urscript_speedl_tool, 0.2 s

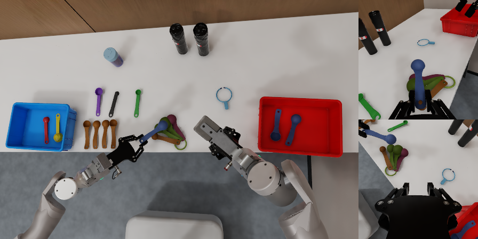R -9 705 77, -40 80 45, 65 -10 76, 36. L -250 765 77, 75 32 58, 56 14 -81, 17. Camera 861, -16 97 18, 99 17 0

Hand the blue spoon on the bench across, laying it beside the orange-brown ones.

speedl(in_tool([-0.148, 0.162, -0.076, -0.65, -0.16, 1.19]), a=5) # right
rq_move(129) # right
speedl(in_tool([-0.111, -0.073, -0.081, 1.11, -0.17, -0.59]), a=5) # left
rq_move(255) # left
